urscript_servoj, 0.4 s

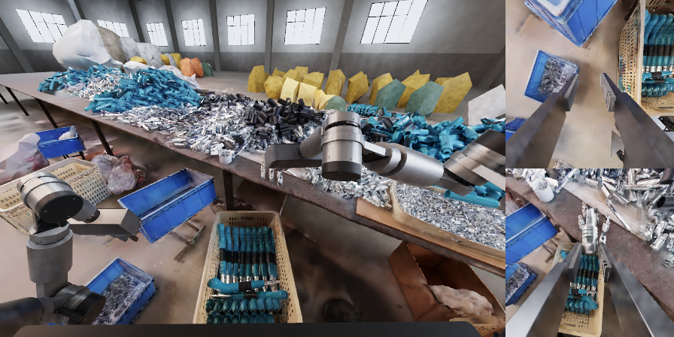R joints 1 82 20 -102 -128 -99 -103, 609 -104 130, 67 15 -73, 15 -99 -6, 20. L joints -120 -83 109 -135 -19 144 -32, 473 395 -56, 28 0 -96, 0 -100 0, 27. Torso joints 164. Base. Camera 137 0 449, 83 -1 -56, -1 -100 1
servoj([0.0192, 1.4281, 0.3488, -1.7804, -2.2319, -1.7318, -1.8018]) # right
rq_move(200) # right
servoj([-2.0862, -1.4463, 1.8970, -2.3519, -0.3247, 2.5100, -0.5573]) # left
rq_move(179) # left
set_torso([0.164])
set_base([0.000, 0.000, 0.0000])

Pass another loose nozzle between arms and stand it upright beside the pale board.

servoj([0.0496, 1.4463, 0.3075, -1.8055, -2.2427, -1.5986, -1.9377]) # right
rq_move(255) # right
rq_move(178) # left
